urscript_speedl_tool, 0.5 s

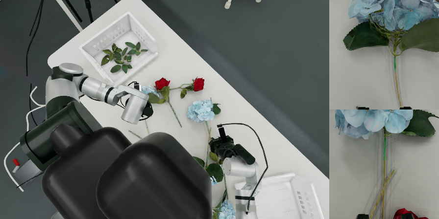R 264 934 20, -13 87 47, 96 0 27, 27. L -130 895 175, -9 98 17, 99 8 8, 24. Camera 1056, 0 98 18, 100 0 0

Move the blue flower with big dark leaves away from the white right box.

speedl(in_tool([0.000, 0.000, 0.000, 0.00, 0.00, 0.00]), a=5) # right
rq_move(178) # right
speedl(in_tool([-0.040, 0.013, -0.009, -0.06, -0.06, -0.08]), a=5) # left
rq_move(184) # left
